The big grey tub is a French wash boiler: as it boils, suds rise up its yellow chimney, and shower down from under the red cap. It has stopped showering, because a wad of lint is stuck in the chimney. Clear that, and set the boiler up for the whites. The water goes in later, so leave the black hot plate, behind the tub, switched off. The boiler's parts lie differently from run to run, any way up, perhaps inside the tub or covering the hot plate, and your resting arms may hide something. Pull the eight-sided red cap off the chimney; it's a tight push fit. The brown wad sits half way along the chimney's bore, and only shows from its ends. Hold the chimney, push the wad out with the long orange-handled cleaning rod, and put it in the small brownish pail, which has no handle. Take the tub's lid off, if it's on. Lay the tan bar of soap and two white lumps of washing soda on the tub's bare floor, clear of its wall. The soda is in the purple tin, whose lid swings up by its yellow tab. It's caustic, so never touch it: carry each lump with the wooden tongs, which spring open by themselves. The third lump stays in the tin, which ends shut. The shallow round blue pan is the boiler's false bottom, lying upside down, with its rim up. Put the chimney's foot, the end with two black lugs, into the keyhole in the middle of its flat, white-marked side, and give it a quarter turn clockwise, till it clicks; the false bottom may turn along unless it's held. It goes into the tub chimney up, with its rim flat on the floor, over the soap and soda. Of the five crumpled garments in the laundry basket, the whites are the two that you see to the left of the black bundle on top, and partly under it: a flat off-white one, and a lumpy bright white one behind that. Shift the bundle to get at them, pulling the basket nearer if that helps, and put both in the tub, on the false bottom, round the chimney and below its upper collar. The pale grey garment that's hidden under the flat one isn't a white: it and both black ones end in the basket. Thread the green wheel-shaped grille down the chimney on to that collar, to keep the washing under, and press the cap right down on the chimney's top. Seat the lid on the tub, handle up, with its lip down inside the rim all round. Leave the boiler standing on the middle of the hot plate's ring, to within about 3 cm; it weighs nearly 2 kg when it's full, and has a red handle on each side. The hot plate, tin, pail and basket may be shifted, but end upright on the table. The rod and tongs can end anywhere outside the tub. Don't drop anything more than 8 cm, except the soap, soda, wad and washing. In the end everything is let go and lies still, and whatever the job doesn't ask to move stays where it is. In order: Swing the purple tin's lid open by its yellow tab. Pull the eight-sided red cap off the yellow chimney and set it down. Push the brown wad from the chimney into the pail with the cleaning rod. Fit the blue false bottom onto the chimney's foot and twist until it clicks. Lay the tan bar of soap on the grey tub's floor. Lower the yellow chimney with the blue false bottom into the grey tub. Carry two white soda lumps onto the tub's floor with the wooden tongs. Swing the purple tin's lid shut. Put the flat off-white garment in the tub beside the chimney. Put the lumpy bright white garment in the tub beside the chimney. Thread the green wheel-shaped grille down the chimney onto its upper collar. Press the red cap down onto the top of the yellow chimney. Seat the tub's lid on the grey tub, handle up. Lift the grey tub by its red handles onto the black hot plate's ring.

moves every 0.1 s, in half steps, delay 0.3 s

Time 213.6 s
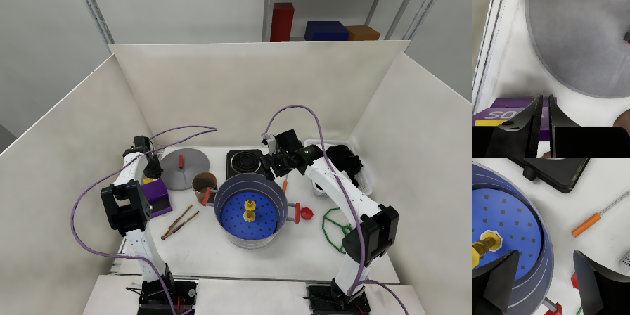C549 R533663373471580552586498551064 L396694389484590541592499538005

R546506542494512498500 L501488490504498504500
R556512537492512498500 L501472490506498504500
R560514533492512498500 L503470486506498504500
R570512540492514498500 L505472480506498504500
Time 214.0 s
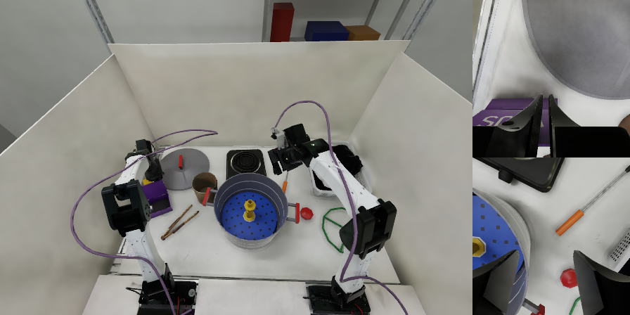C549 R543664379476581553590498544064 L397698387484591539592500539005

R554512531494512498500 L503476484506498504500
R560514531492514498500 L503474484506498504500
R561514527492514498500 L503472484506498504500
R574514534492516498500 L507472476504498504500
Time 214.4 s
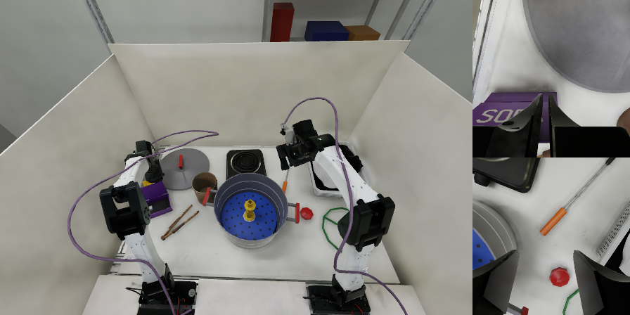C549 R553665385481583553593498537064 L398696385484590540592499539005

R586518534492518498500 L509470472504498504500
R596520529490520501500 L510472469504498504500
R591522525490518501500 L510476465504498504500
R557516515492510500500 L505482478504498504500
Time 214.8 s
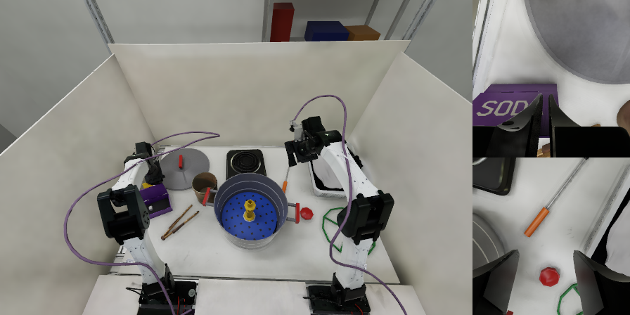C549 R563666389486584552596498529064 L400695381484590540592499539005

R557516513492510500500 L505488476504498504500
R563518511492512500500 L507492476506498504500
R577518514492514502500 L510496465
R563518511492512502500 L507490478506498504500
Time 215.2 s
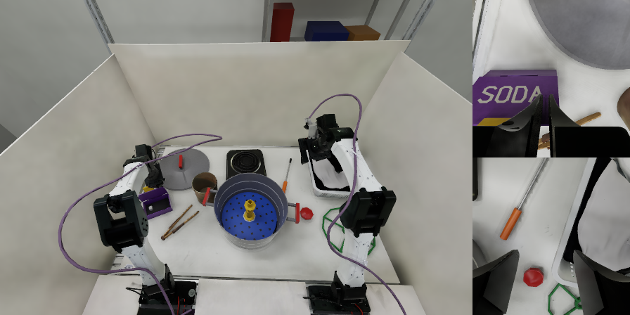C549 R577669393492586551598498519064 L402693376484590540592499539005

R562520507492512502500 L503488488506498504500
R550518503492510502500 L500492494506498504500
R544516504492508502500 L501500490506498504500
R540514504494506502500 L501500488504498504500
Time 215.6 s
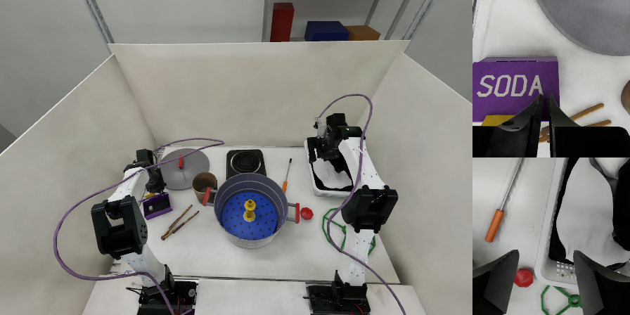C549 R588670395495587550599499511064 L404694370484590539592499539005

R536514502494506502500 L500494494506498504500
R534516500494506502500 L496490500506498504500
R526512501494504502500 L496492500506498504500
R520512503496504502500 L496494500506498504500
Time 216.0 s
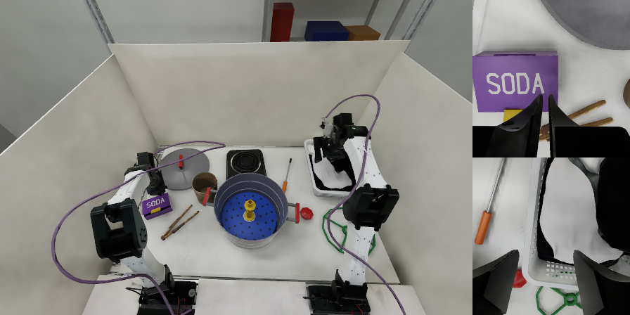C549 R594671396497588548600499507064 L406695367484591539592499539005

R518512501496504502500 L496494498506498504500
R520514501496504502500 L496492500506498504500
R520514501494504502500 L496490500506498504500
R518514501494502502500 L496490502506498504500
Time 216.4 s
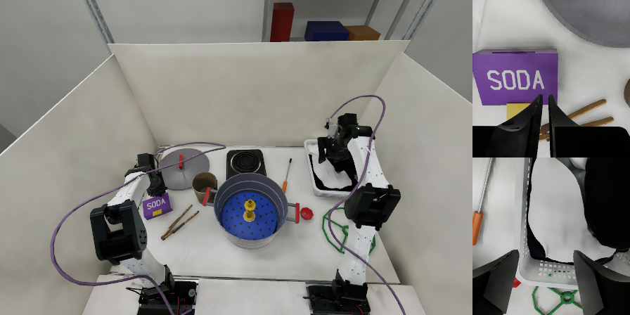C549 R599672395499588548600499505064 L406696366484590540592499539005

R512514501 L496490502504498504500
R504512500 L496490504504498504500
R502510500 L494490506504498504500
R500508502 L494490504504498504500
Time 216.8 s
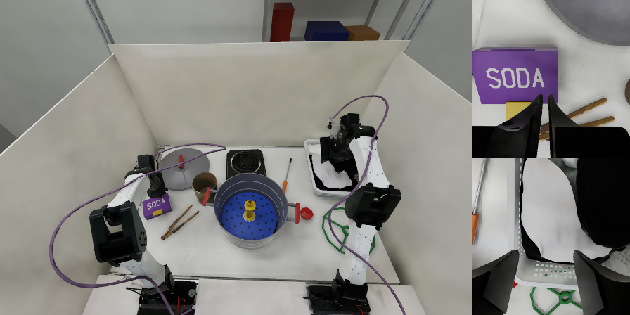C549 R601672396500588547600499503064 L406696366484590540592499539005

R500510502 L494490504504498504500
R502510502 L494490504
R502508498 L496492504
L498496502
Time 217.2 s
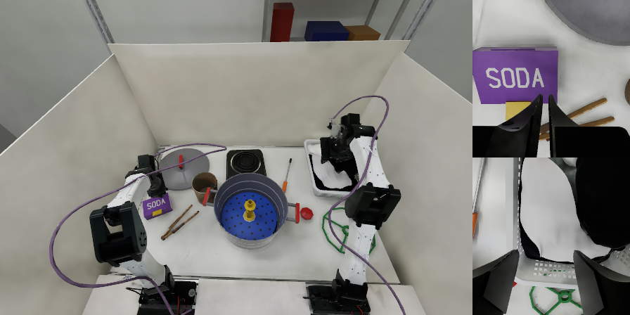C549 R601673396499589546600499503064 L406696366483590540592500539005

hold
R500496500
R500496502
R500496502
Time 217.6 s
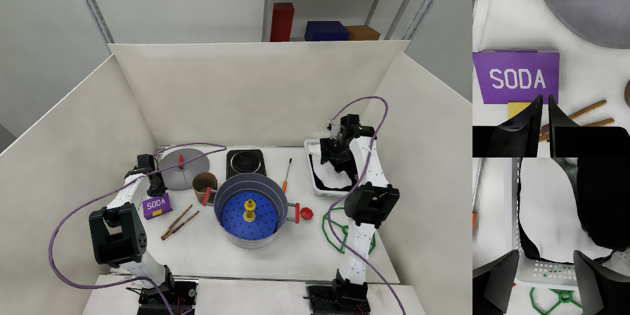C549 R602674395498589545600500503064 L406695366482589542592500540005

hold
hold
hold
hold
R498524504
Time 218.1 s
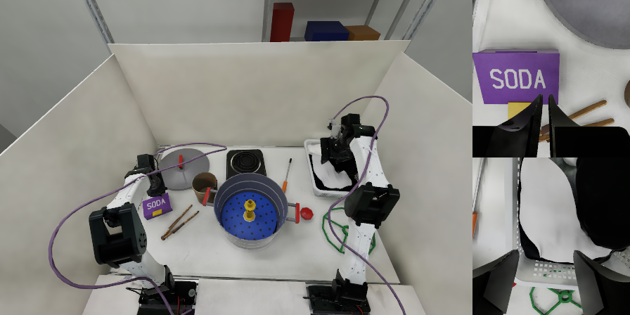C549 R602673396498589545600500503064 L406695366482589542592500540005

R498546508
R499568510
R499562516
R501530522512500497500
R501510528518502497500
R501502528518502497500
R499498522516502497500
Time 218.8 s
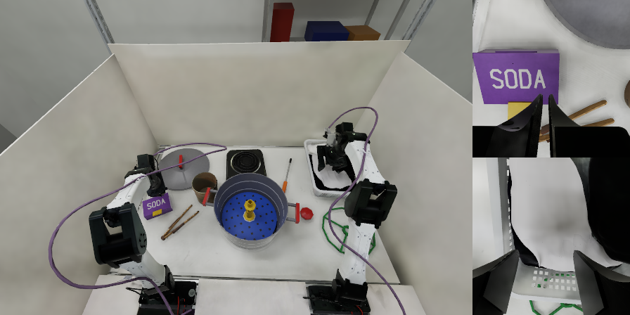C549 R602687394497592538600502503064 L406695366482589542592500540005

R499490520514500497500
R501494516512502497500
R501498516512502497500
R501502514510502497500
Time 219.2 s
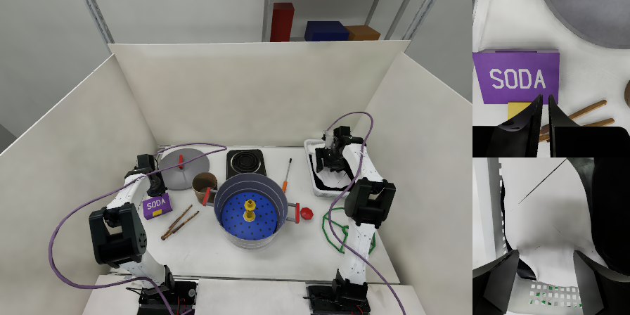C549 R602691396498591541600501503064 L406695366482589542592500540005

R501506514510502497500
R501512512508502500500
R501514510506502500500
R498512506
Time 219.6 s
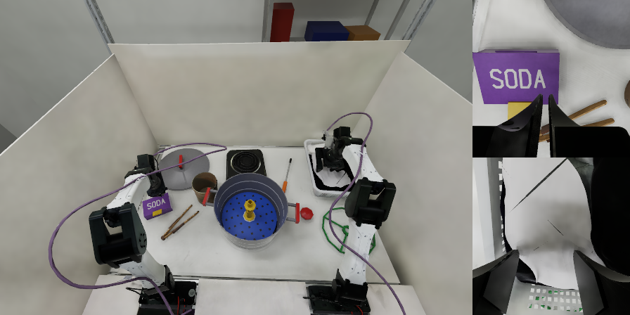C549 R602692397498590543600501503064 L406695366482589542592500540005

R498510504
R498508504
R498508504
R496508504
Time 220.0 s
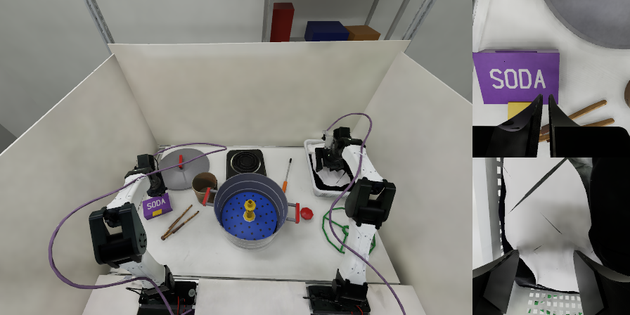C549 R602693398498590544600500503064 L406695366482589542592500540005

R496508504
R496508504
R498508502
R500506502
R500506502
R500506502
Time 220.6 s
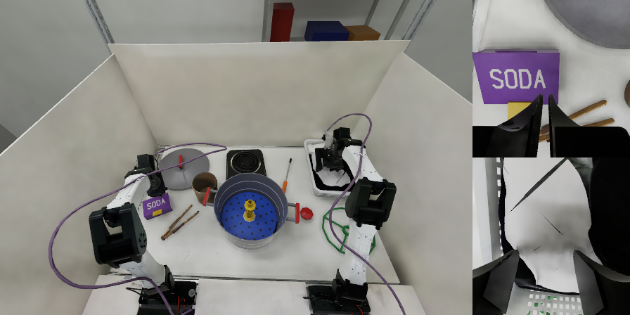C549 R602693398498589545600500503064 L406695366482589542592500540005

R500506502
R500506502
R500506502
R500506502
R500506500
R500506500
R500506500
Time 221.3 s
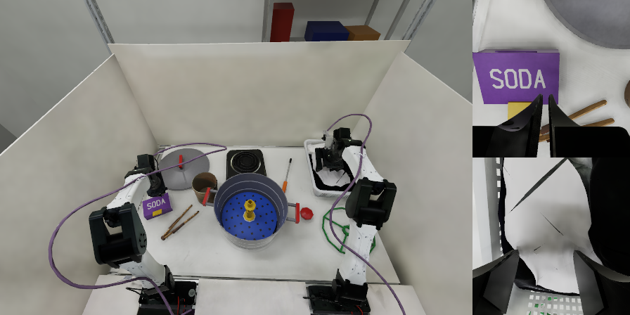C549 R602693399499589546600500502064 L406695366482589542592500540005

R500506500
R500504500
R500504500500500500460
R500504500500500500460
R498506498498498500460
R494506496498496500471
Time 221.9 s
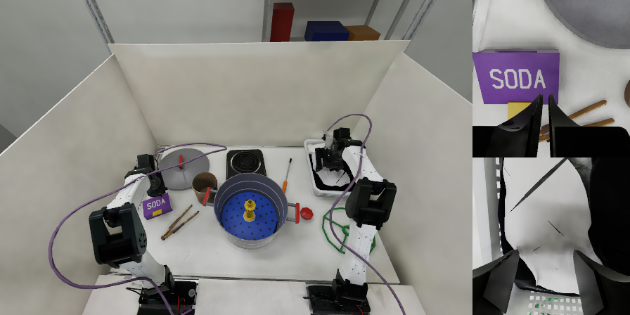C549 R603693399499589546600500502060 L406695366482589542592500540005

R494504494496496500474
R490506493496496502483
R488508491494494502489
R488508491494496502490
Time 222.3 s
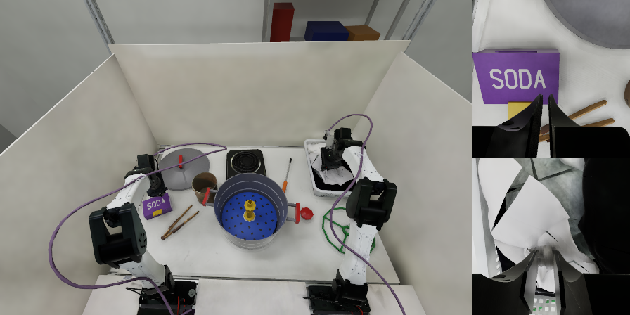C549 R604693400501588547600499500015 L406695366482589542592500540005

R488508491494496502490
R488484491496496502490
R489462489
R489440487
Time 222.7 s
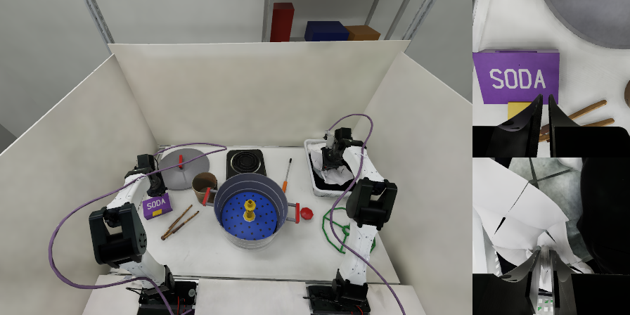C549 R604693400501588548600499500011 L406695366482589542592500540005

R491422486500498502490
R499406486
R501394484506500498491
R503376482510502497491
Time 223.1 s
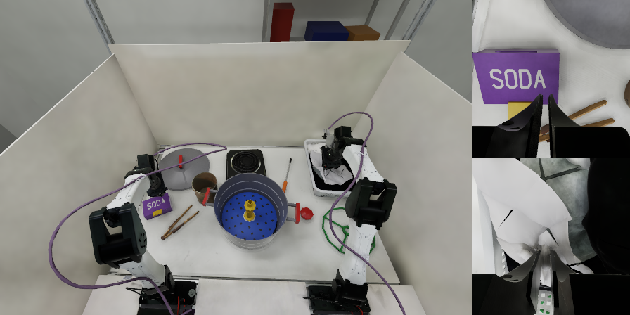C549 R602690399498589546600501502010 L406695366482589542592500540005

R503364478512502495491
R500358464514504495491
R494356454514504495491
R491376446512504495492
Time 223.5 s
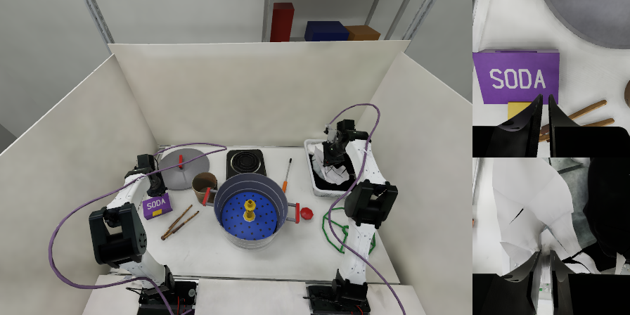C549 R601680397496589545600502503009 L406695366482589542592500540005

R493370446514504495492
R500378462518506495492
R509386474522508495492
R511404481522508495492
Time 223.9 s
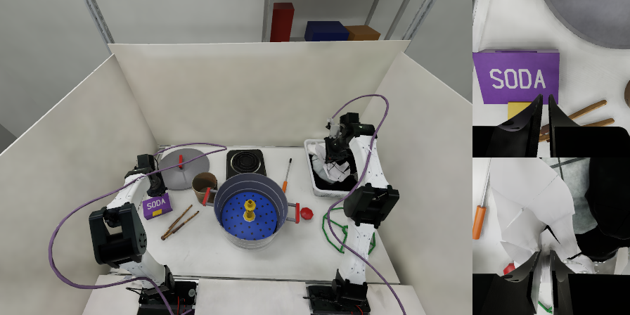C549 R599671394496590544600503504009 L406695366482589542592500540005

R511420483518508495492
R513424485518508495492
R513424485518508495492
R513424489520506495492
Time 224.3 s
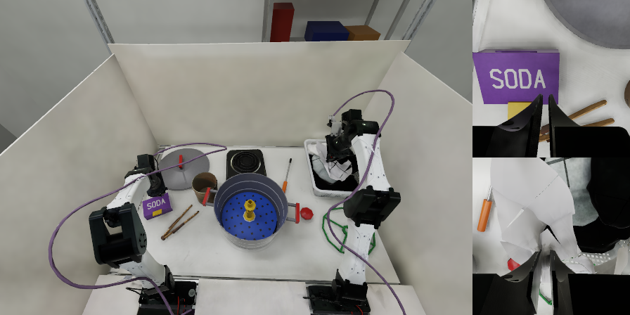C549 R597666391495589544600503505009 L406695366482589542592500540005

R514430493518506495492
R512452497514504495492
R510480501506504496492
R508512500
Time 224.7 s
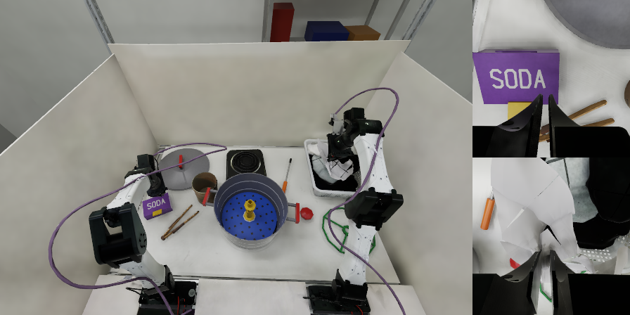C549 R597660389496588547600502504009 L406695366482589542592500540005

R506524504
R504526504
R500524504
R500524504
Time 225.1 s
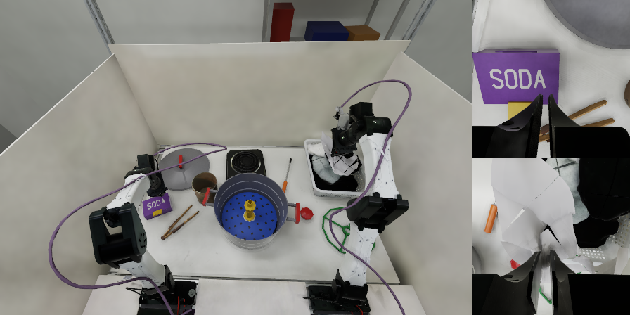C549 R598653389498584554600500503009 L406695366482589542592500540005

R500518506
R500516506
R500514506
R500510506
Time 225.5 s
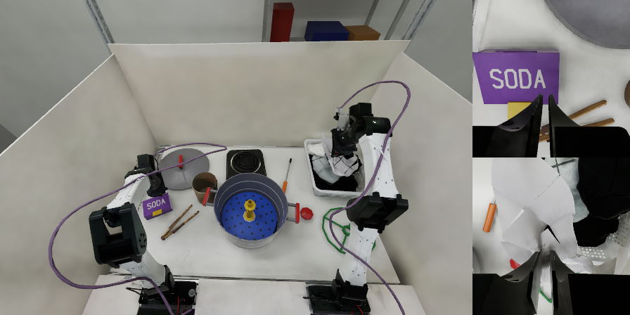C549 R598654389499585552600500503009 L406695366482589542592500540005

R500502504
hold
R500496502
R500494502
